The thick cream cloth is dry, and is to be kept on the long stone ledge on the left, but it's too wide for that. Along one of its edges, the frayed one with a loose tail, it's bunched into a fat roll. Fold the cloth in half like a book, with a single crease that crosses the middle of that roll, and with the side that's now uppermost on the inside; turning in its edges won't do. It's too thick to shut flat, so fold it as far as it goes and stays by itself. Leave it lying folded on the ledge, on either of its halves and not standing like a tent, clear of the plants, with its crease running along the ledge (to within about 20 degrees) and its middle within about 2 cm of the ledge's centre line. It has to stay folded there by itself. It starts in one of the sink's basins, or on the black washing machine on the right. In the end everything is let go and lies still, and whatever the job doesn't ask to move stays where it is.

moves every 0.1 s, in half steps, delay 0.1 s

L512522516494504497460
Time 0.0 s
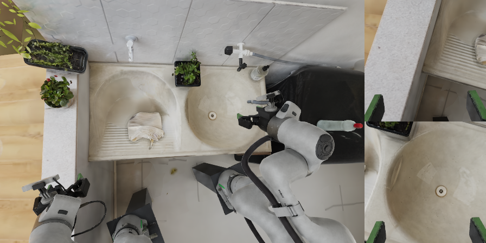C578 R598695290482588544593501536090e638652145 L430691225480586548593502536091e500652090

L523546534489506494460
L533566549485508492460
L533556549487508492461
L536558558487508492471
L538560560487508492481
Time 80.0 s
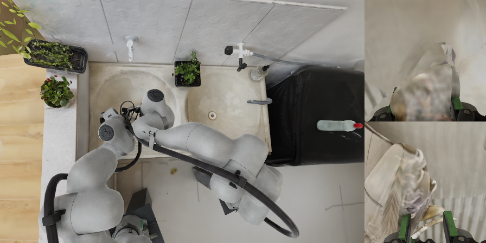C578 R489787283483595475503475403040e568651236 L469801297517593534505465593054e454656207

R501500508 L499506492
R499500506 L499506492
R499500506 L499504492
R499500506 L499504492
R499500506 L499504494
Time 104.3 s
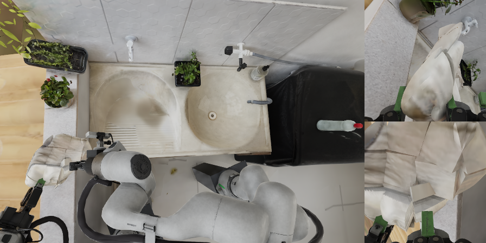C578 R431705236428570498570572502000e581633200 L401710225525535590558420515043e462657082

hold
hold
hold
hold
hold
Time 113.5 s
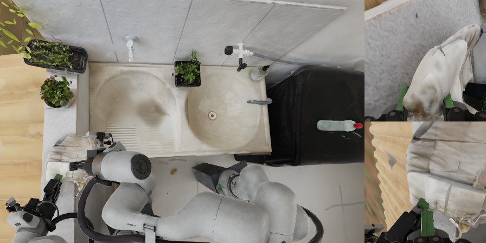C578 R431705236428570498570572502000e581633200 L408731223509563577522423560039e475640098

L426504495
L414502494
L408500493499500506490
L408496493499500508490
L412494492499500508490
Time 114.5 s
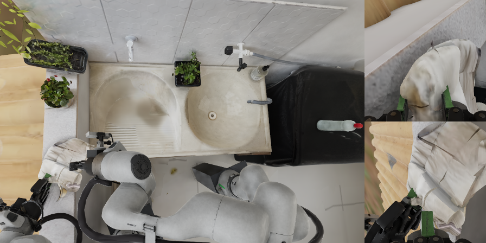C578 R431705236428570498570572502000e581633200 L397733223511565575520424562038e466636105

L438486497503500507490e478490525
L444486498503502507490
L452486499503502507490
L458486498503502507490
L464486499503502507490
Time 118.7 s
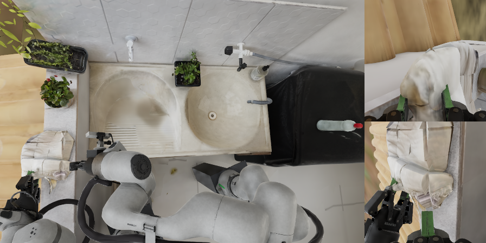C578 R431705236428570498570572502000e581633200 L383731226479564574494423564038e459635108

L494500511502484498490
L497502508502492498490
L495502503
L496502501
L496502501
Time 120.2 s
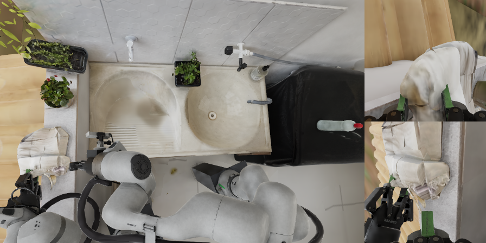C578 R431705236428570498570572502000e580633199 L382731228472563573488423562038e453638107

hold
R474514498500500502500
R448530497501500504500
R430538496501500506500
R409546497503500508500
R396552503503498508500
R398550508503498510500
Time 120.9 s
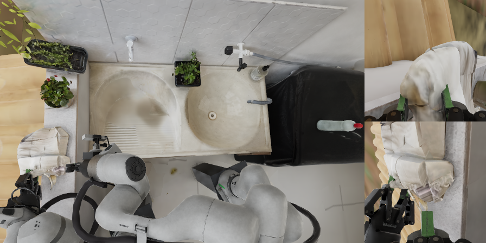C578 R425709234428569497569572501000e574637198 L382731228472563573488423563038e453638107

R394552509503498510500
R394552509503498510500
R404544508503498510500
R416548508503498508500
R428548508501498508500
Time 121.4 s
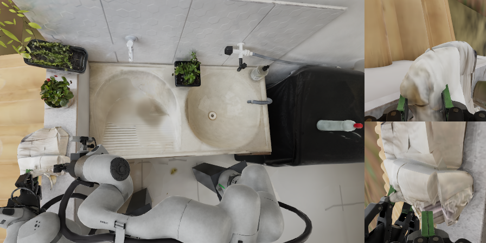C578 R411719234426567498567574501000e561646197 L382731228472563573488423563038e453638107

R444540508501498506500
R450536509499498506500 L494502499e501494510
R456530508499498506500 L488504500e496496512
R461528507499498506500 L486504502
R467522507 L493504507
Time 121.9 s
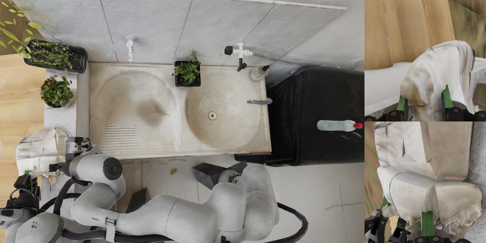C578 R405725234425566498566575502000e555653197 L380731227471563572487423562038e453638107

R469522508 L497504510
R471524506 L498504512
R471526506 L498504514
R471530506 L498504514
R471534508 L496502514
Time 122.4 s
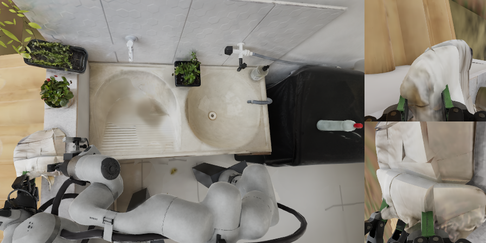C578 R402727234425566498566575502000e553655197 L378732226471563572488423563038e451638108

R473532506 L498500514
R477532507 L502500512500504498534
R479530507 L504498513500504498534
R481530505 L504498513500504498534
R483530504 L505500511500502498524
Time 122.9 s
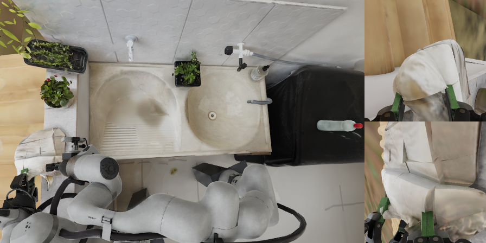C578 R401727234424565499565576502000e552657198 L377732227472563572488423562052e450638108

R485530504 L505502507500502500515
R487528504 L503502505500502500506
R489528505 L501502504e499496508
R492526503
R492526503
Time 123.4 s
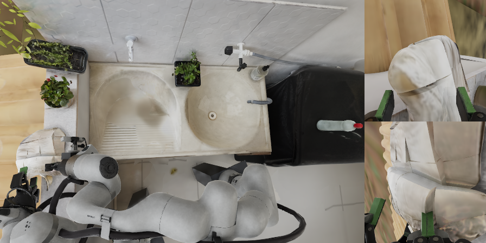C578 R400728234423564498564577502000e551658198 L378732228473563573488423562072e450638109

R493526503
R493526503
R493526503
R496524501
R496524501
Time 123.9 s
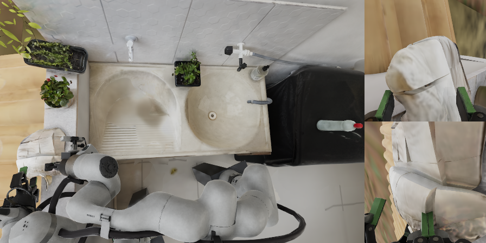C578 R399728235423564498564577502000e551658198 L378732228473563573488423563072e450637109

R496524501
R496524501
R496524501
R496524499
R498524500
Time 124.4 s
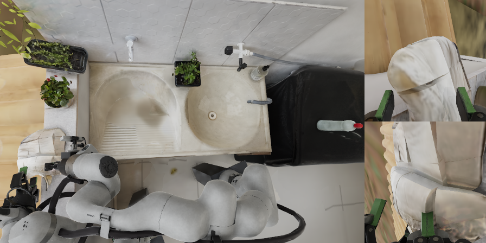C578 R399728235423564498564577502000e550658198 L378733228473563573488423562072e450637109

R498524500
R498524500
R498524500
R498524500
R498524498
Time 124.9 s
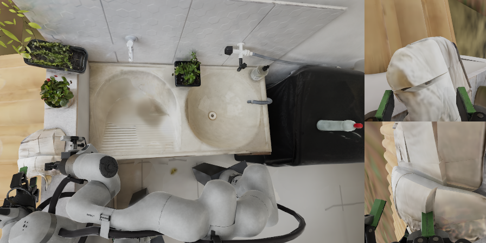C578 R399728235423564498564577502000e550658199 L378733228473563573488423562072e450637109

R498524498
R498524498
R498522498
R498522498
R498522498
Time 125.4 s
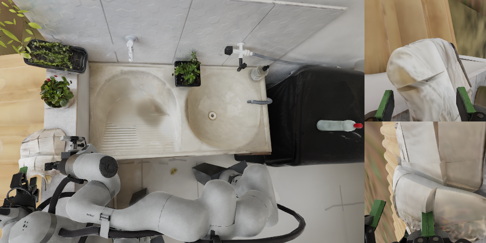C578 R399728235423564498564577502000e550659199 L378733228473563573488423562072e450637109

R498522498
R498522498
R498522498
R498522498
R498522498
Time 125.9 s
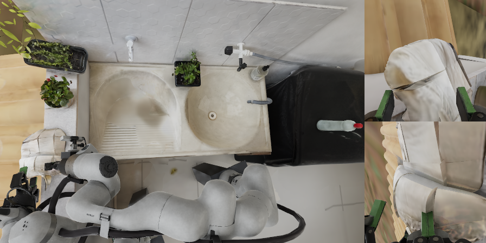C578 R399728235423564498564577502000e550659199 L378733228473563573488423562072e451637109

R498522498
R498522498
R498522498
R500522498
R500522498
R500522498
R500522498
R500522498
R500522498
R500522498
R500522498
R506522499498504498500 L500494486506510503500
R512522498498508498500 L498490473513522506500
R518522499498510498500 L494486459519532509519
R527522498498514498500 L495484449521536511519
R527522498498512498500 L500486445525536510515
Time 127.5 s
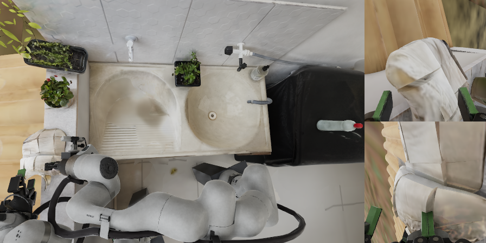C578 R399728235422563500563578501000e550659198 L376731225479558579496419559080e454638106

R525522497497510495500 L505488448527536510506
R524522499497506495500 L509494467519526507500
R524522499495504493500 L506494473521522505500
R524522499495504493500 L503494478520520503500
R524522499495504493500 L501496476520520503500
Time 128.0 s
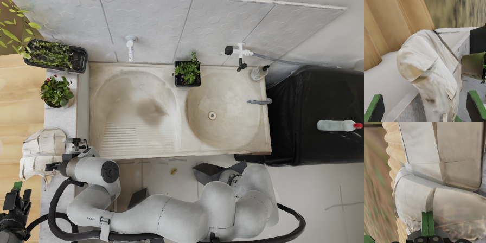C578 R399728235422562503562578500000e550659197 L376729217492545589509411545091e458643097

R522522499497504493500 L499498480514514502500
R522522499497502493500 L498500484512512502500
R522522499499502494500 L500500486510514501500
R522522499499502494500 L500502484512514500500
R522522499499502494500 L498502484512514500500
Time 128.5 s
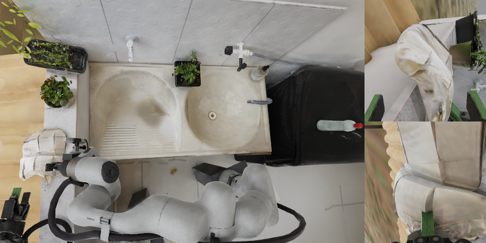C578 R399728235422562503562578499000e550659197 L376728213499535594513407535091e458647092

R522522499497502493500 L496504485512514500500
R522522501497502493500 L497504492508510501500
R522522501497502493500 L498504498502508500500
R522522501497502493500 L500506502
R522522501497502493500 L502506502
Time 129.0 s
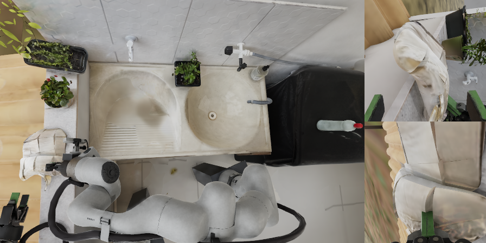C578 R399728235422562503562578499000e550659197 L376727211504528596515405527091e456650090

R522522501497502493500 L502508502
R522522501497502493500 L502510502
R522522501499502494500 L500508500
R522522501499502494500 L500506500
R522522501499502494500
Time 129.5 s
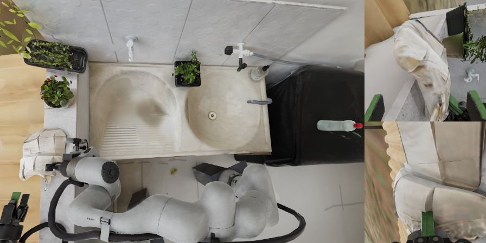C578 R399728235422562503562578499000e550659197 L376728211505529596517405528091e456650090

R522522501499500494500
R522522501497500493500
R522522501497500493500
R522522501497500493500
R522522501497500493500
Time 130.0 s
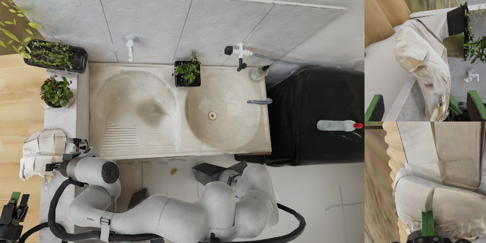C578 R399728235422562504562578499000e550659197 L376728211506529595516405528091e455650090

R522522501497500493500 Le501478522
R522522501497500493500 Le504460545
R522522501497500493500 Le507442568
R522522501497500493500 L496506497e508428586
R522522501497500493500 L498508498495498505500e510424598
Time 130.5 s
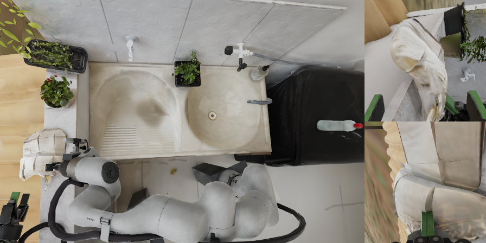C578 R399728235422562504562578499000e550659197 L376727212507527596514405526091e455646094

R522522501497500493500 L498508498495500505500e514426603
R522522501497500493500 L500506498e511434605
R522522501497500493500 L500504498e510444602
R522522501497500493500 Le508452596
R522522501497500493500 Le509460592
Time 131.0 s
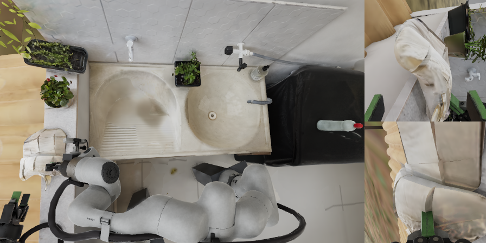C578 R399728235422562504562578499000e550659197 L376729211506530595516406529091e457634111

R522522501497500493500 L498496498e507466590
R522522501497500493500 L498494500e507472590
R522522501497500493500 L498494500e507476592
R522522501497500493500 L498496500e505480594
R522522501497500493500
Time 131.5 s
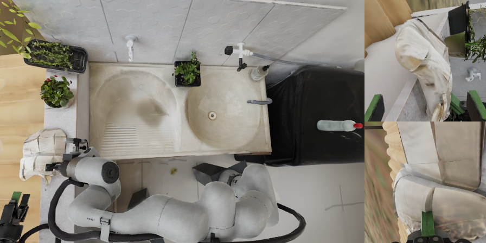C578 R399728235422562504562578499000e550659197 L376728211506530595516406529091e458628128

R522522501497500493500
R522522501497500493500 L498496502
R522522501497500493500 L500490502
R522522501497500493500 L500486502
R522522501497500493500 L502488500
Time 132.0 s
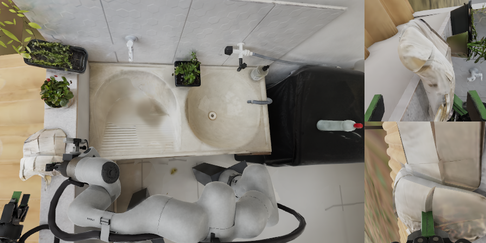C578 R399728235422562504562578499000e550659197 L376729211506531595516406530091e458627137

R522522501497500493500 L502492502
R522522501497500493500 L504494503
R522522501497500493500 L504494503
R522522501497500493500 L504496501
R522522501497500493500 L504498501
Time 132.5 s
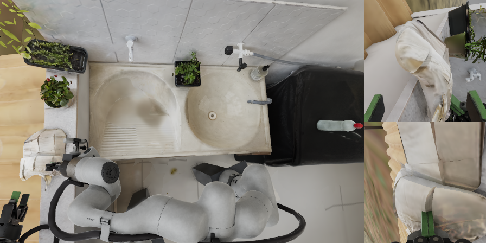C578 R399728235422562504562578499000e550659197 L376728211506530595517406529091e458627137

R522522501497500493500 L504500501
R522522501497500493500 L504502499
R522522501497500493500 L502504498
R522522501497500493500 L500504498
R522522501497500493500 L500504498
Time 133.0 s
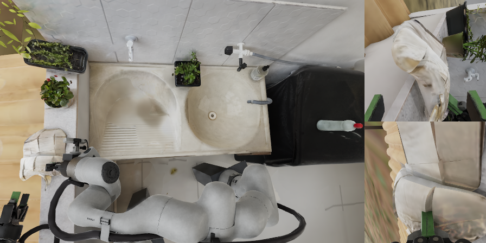C578 R399728235422562504562578499000e550659197 L376728211506529596516405528091e459627136

R522522501497500493500
R522522501497500493500
R522522501497500493500
R522522501497500493500
R522522501497500493500
R522522501497500493500
R522522501497500493500
R522522501497500493500 L501522510502490488500
R522522501497500493500 L499546518505478477500
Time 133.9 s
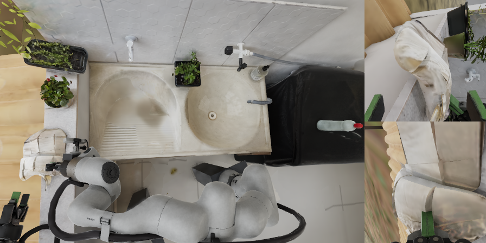C578 R399728235422562504562578499000e550659197 L376728211505529595516405528091e458627136

R522522501497500493500 L498556540506476473500
R522522501497500493500 L498560558502478474500
R522522501497500493500 L495546580499488482500
R522522501497500493500 L491530592497496490500
R522522501497500493500 L489520579497500493500
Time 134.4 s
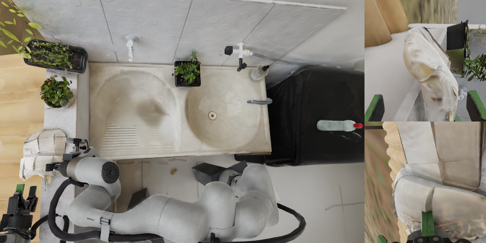C578 R399728235422562504562578499000e550659197 L377734219497525597501403525091e456627144

R522522501497500493500 L486514573
R522522501497500493500 L483510564
R522522501497500493500 L483508560
R522522501497500493500 L484508554
R522522501497500493500 L485510546
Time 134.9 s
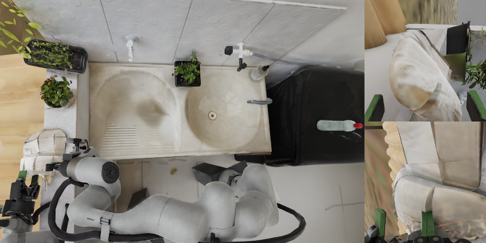C578 R399728235422562504562578499000e550659197 L377735231497525597500403525091e454628152

R522522501497500493500 L481504534496498497481
R522522501497500493500 L477498523496498497481
R522522501497500493500 L469490516497498504469
R522522501497500493500 L466484511497500510479
R522522501497500493500 L472488510497500508488
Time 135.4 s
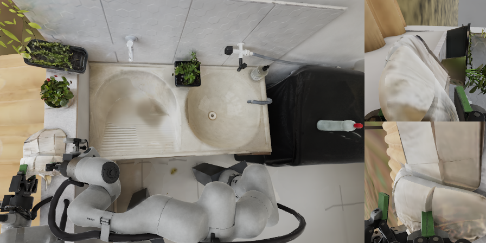C578 R399728235422562504562578499000e550659197 L375735234496526597501403526063e454628155

R522522499497500493500 L480490511499500506500
R522522499497500493500 L488494510499500506460
R522522499497500493500 L490496511499502504460
R522522499497500493500 L490496511499502504460
R522522499497500493500 L492496511499500504460
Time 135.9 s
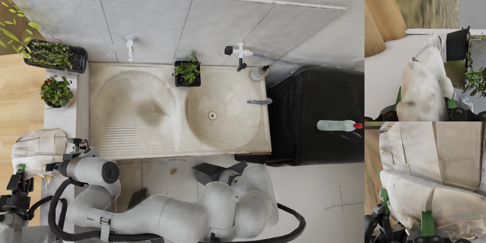C578 R399728235422562504562578499000e550659197 L373734235496526596502403526041e454628155

R520522499497500493500 L491496509500500502461
R520522499497500493500 L491498507500500502462
R521522497497500493500 L491498507500500502462
R521522497497500493500 L491500505
R521522497497500493500 L492500503
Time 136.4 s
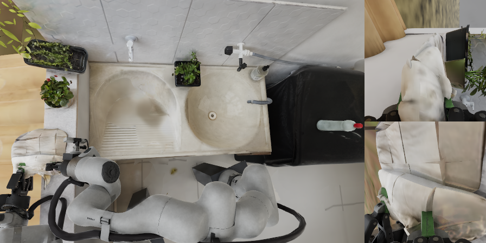C578 R400728235422562504562578499000e550659197 L373733236496526597504404526039e454628155

R521522495497500493500 L492500501
R521522495497500493500 L492500499
R521522495497500493500 L492500499
R521522495497500493500 L492502499
R521522495497500493500 L492502497
R521522495497500493500 L492500497
R521522495497500493500 L492500497
R521522495497500493500 L492500497
R521522495497500493500 L492500497
R521522495497500493500 L492500497
R521522495497500493500 L492500497
R521522495497500493500 L492500497
R521522495497500493500 L492500497
R521522495497500493500 L492500497
R521522495497500493500 L493500495
R521522495497500493500 L493500495
R521522495497500493500 L493500495
R521522495497500493500 L493500495
R521522495497500493500 L493500495
R513514494497500493500 L493500495
R507504493497500493500 L493500495
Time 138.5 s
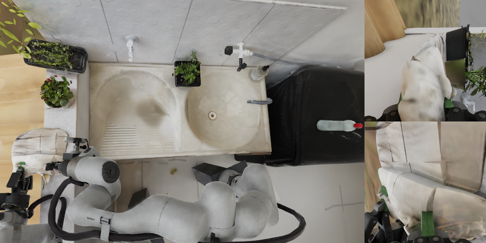C578 R400728236422562504562578498000e550659197 L373733236497526596505404526038e454628156

R516506488497496493500 L503498490501500506490
R525506483499490494500 L514496484500502512490
R534506477499486494500 L525494479501504518490
R542506472499482494500 L536492473503506523490
R540512473497484493500 L538486477497508532490
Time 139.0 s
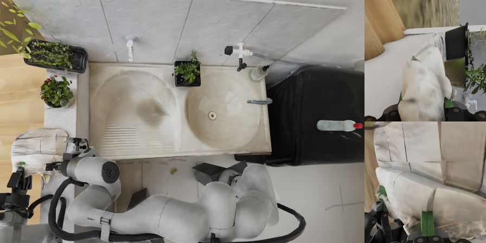C578 R400728235422562504562578500000e550658197 L373732237496525597510404525038e454628154

R538518477495488493500 L539480479494510542490
R533518480495490493500 L540476486489512549490
R531518482495492493500 L542474488486514553490
R531518482495492493500 L544476488486514553490
R529518482495492493500 L544480488487514549490
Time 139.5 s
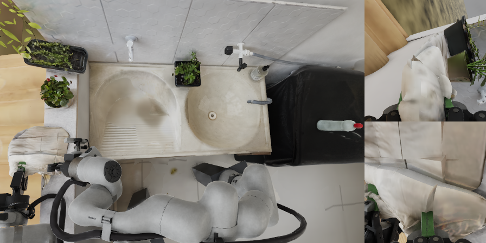C578 R401728234422562502562578501000e552657198 L375728237493527596533410528038e457627144

R527518484495492493500 L542484486488514543490
R527518484495492493500 L539492483492512529490
R526520486497492493500 L539494483492512527490
R524520485497492493500 L537496481492512529490
R524520485497492495500 L537494483490512531490
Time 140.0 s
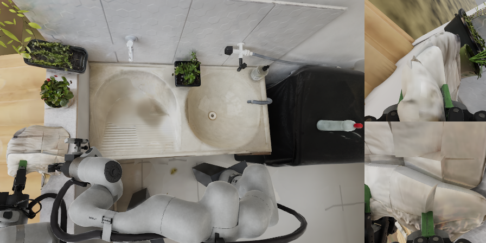C578 R402728234422562502563578501000e552656198 L376724238490530595552420531038e460627135

R524520485495492495500 L536490485492512529490
R524520485495492493500 L535492485495510521490
R524520485497492493500 L533494484496508516490
R522520485497492493500 L531498484497508510490
R522520485497492493500 L531498484497506508490
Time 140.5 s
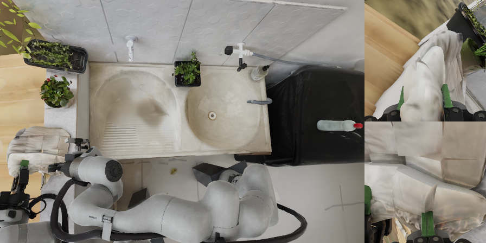C578 R402728234422562501562578501000e552656198 L377723238489533594561428533037e462627131

R522520485497494493500 L531500484499506506490
R522520485497494493500 L529500484499506506490
R522520485497494493500 L528500486499506504490
R522520487497494493500 L525500492
R520520489497494493500 L522500499
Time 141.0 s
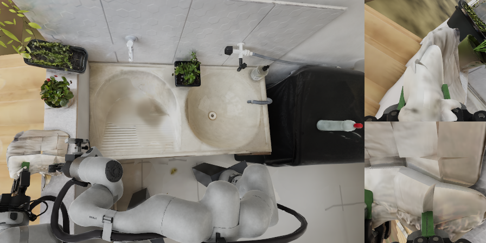C578 R402728234422562501562578501000e552656198 L378722236488534593564431533037e463627129

R520522489497494493500 L520502505
R518522488497494493500 L517504508
R518522488497494493500 L515504510
R516522490497494493500 L512504512
R516524490497494493500 L512504512
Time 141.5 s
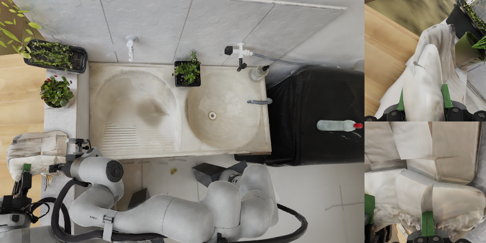C578 R403727233422562501562578501000e553655198 L379722235489533594565431532037e464628126

R514524488499494494500 L510502512
R514524488499494494500 L510502512
R514524490499494494500 L508502511
R514524488499494494500 L508500511
R514524488499494494500 L508500511
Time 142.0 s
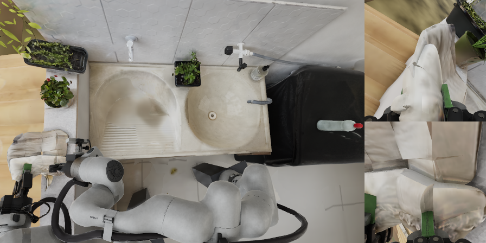C578 R403727234422562501562578501000e553655198 L380722235489534593565431533037e464628126

R514524488499494494500 L508500511
R514524488499494494500 L508500511
R514524488499494494500 L508500511
R514524488499494494500 L507500511
R514524488499494494500 L507500511
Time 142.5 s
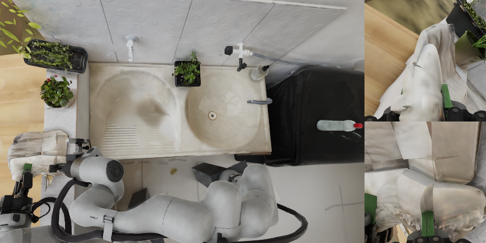C578 R403727234422562501562578501000e553655198 L380723235489534593565431533037e464628126

R514524488499494494500 L507500511
R514524488499494494500 L507500511
R514524488499494494500 L507500511
R514524488499494494500 L507500511
R514524488499494494500 L507500511
R514524488499494494500 L507500511
R514524488499494494500 L505498511
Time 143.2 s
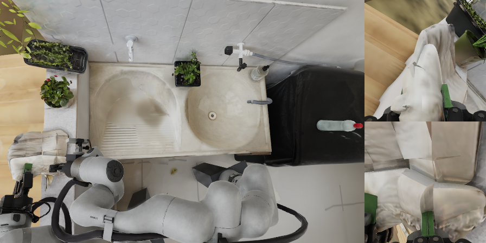C578 R403727234422562501562578501000e553655198 L380723235489534593565431532037e464628126

R514524488499494494500 L505498509
R512524488499494494500 L505498509
R512524488499494494500 L505498509
R512524488499494494500 L505498509
R512524488499494494500 L505498509
R512524488499494494500 L505498509
R512524488499494494500 L505498509
R512524488499494494500 L505498509
R512524488499494494500 L505498509
R512524488499494494500 L505498509
R512524488499494494500 L505498509
R512524488499494494500 L505498509
R512524488499494494500 L503498508
R512524488499494494500 L503498508
R512524488499494494500 L503498508
R512524488499494494500 L503498508
R512524488499494494500 L503498508
R512524488499494494500 L503498508
R512524488499494494500 L503498508
R512524488499494494500 L503498508
R505524493499494494500 L505494509498504512490
R498524498499494494500 L507488509496506528490
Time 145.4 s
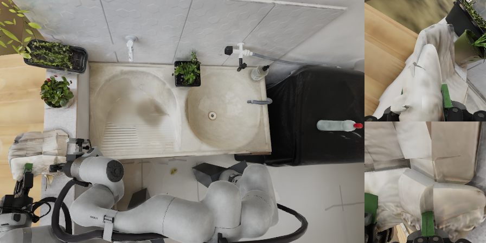C578 R403727234422562501562578501000e553655198 L381723235489534593565432532037e464628126

R490524497499494494500 L509484509494508542490
R484524498499494494500 L507480505493506548490
R484524496499494494500 L504476501495504550490
R484524496497494495500 L501474496495502552490
R486524496497494495500 L503474494497502552490
